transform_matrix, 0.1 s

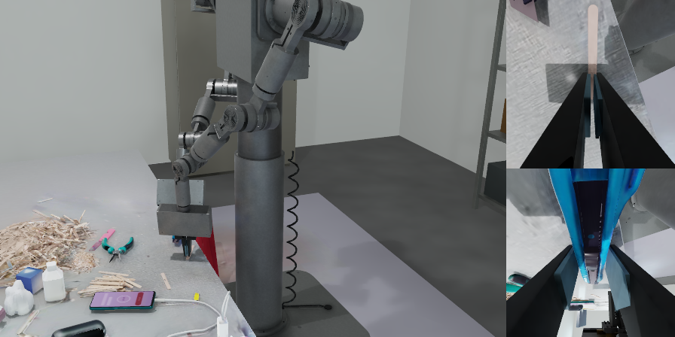R 249 -103 27, 19 37 -91, -89 46 0, 28. L 274 65 25, -8 -15 -98, -88 48 0, 2. Base. Camera 711 1634 874, -36 -87 -34, -92 38 0
right matrix: -0.417 -0.890 0.186 0.249 -0.810 0.457 0.367 -0.103 -0.412 0.002 -0.911 0.027; gripper: 0.028
left matrix: -0.472 -0.878 -0.081 0.274 -0.865 0.479 -0.153 0.065 0.173 -0.002 -0.985 0.025; gripper: 0.002
base: 0.000 0.000 0.000

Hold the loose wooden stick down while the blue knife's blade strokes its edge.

right matrix: -0.432 -0.883 0.184 0.250 -0.812 0.469 0.347 -0.103 -0.393 0.001 -0.920 0.038; gripper: 0.000
left matrix: -0.472 -0.879 -0.075 0.277 -0.866 0.478 -0.149 0.066 0.167 -0.005 -0.986 0.026; gripper: 0.000
